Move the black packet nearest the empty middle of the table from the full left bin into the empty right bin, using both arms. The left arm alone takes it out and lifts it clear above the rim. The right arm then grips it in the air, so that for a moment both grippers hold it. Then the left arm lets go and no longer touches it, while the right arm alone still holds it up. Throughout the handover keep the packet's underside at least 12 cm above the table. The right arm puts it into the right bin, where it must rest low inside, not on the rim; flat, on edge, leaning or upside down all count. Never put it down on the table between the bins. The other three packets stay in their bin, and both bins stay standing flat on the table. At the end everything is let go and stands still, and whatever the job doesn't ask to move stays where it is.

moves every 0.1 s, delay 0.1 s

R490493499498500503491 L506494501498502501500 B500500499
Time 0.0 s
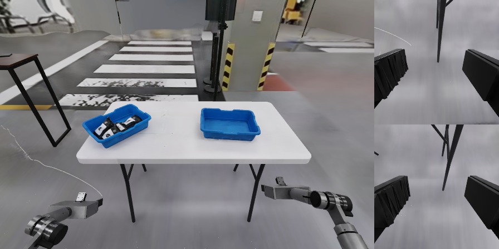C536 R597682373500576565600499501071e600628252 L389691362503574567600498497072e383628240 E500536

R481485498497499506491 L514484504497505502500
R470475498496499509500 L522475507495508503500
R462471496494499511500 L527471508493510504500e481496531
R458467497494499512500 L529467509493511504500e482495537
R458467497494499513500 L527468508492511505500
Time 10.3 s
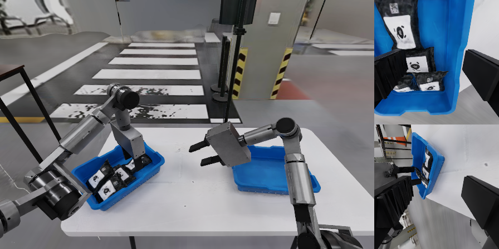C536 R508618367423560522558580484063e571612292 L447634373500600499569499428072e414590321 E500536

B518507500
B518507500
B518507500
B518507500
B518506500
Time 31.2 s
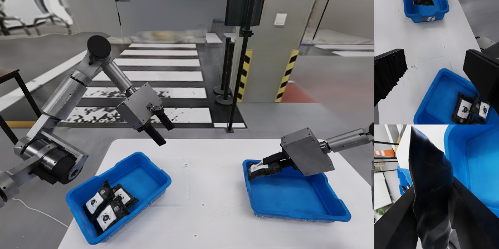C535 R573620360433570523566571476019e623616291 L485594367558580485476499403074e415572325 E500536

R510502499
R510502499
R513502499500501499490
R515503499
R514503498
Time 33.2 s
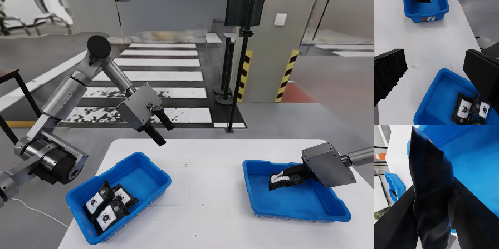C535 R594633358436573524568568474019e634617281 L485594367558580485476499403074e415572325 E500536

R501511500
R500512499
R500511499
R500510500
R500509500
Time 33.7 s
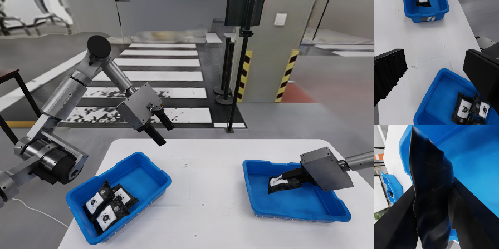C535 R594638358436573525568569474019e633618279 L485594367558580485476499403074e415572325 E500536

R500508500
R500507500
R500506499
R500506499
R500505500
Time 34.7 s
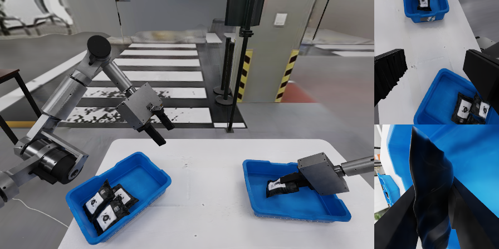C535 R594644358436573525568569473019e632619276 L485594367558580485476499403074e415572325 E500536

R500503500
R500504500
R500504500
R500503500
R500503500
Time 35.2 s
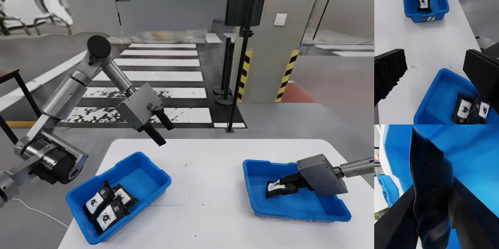C535 R594646358436573525568569473019e632619276 L485594367558580485476499403074e415572325 E500536

R500503500
R500503499
R500503499
R500503500
hold
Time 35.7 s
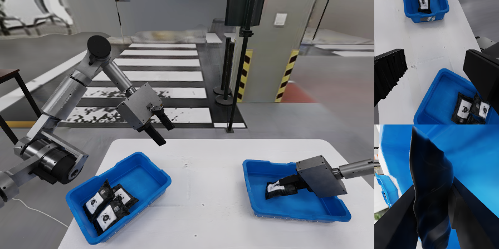C535 R594647358436573525568569473019e632620275 L485594367558580485476499403074e415572325 E500536

hold
hold
hold
R500500500500500500540
R501500500500500500540
R500500500500500500537
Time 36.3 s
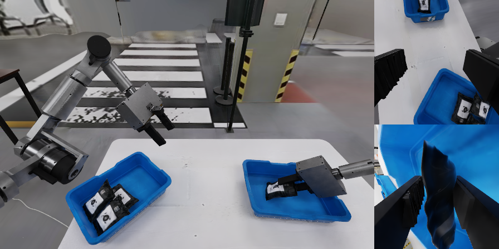C535 R594648358436573525568569473046e632620275 L485594367558580485476499403074e415572325 E500536

R500500500500500500512
hold
hold
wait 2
R506496497
R512492495
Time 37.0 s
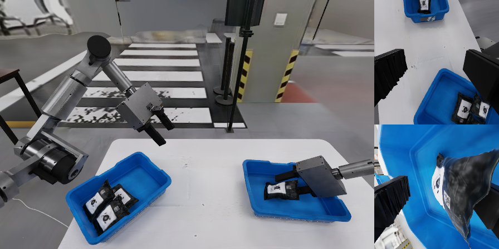C535 R594648358436573524568569473071e632619275 L485594367558580485476499403074e415572325 E500536

R520488493
R525484491
R527481490
R526479490
R525469491
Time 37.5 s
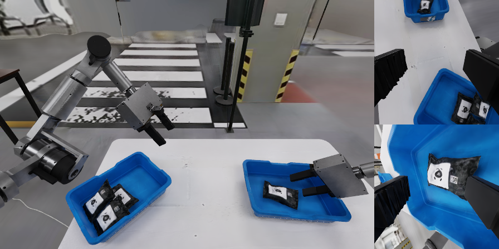C535 R606640354436573524568569474071e639616274 L485594367558580485476499403074e415572325 E500536

R523461492
R518465494
R514471496
R507485498
R502496500
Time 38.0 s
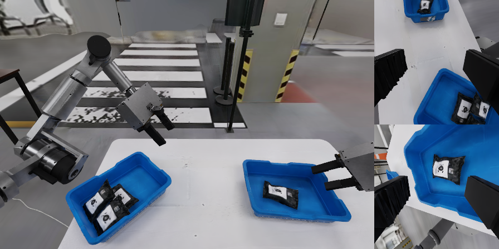C535 R615624350436573524568568473071e647611277 L485594367558580485476499403074e415572325 E500536

hold
hold
hold
hold
hold
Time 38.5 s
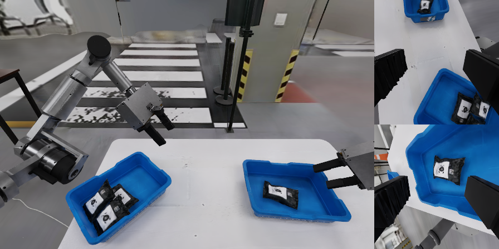C535 R616623350436573525568568473071e647610278 L485594367558580485476499403074e415572325 E500536

hold
hold
hold
hold
hold
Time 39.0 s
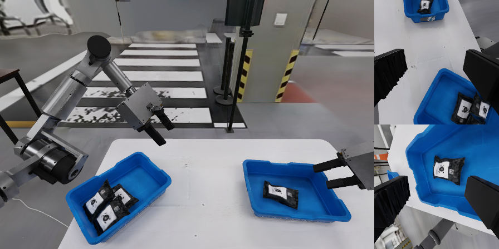C535 R616623350436573525568568473071e647610278 L485594367558580485476499403074e415572325 E500536

hold
hold
hold
hold
hold
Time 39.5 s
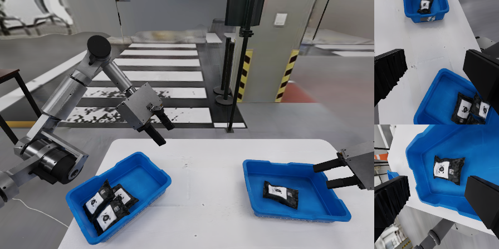C535 R616623350436573525568568473071e647610278 L485594367558580485476499403074e415572325 E500536

done
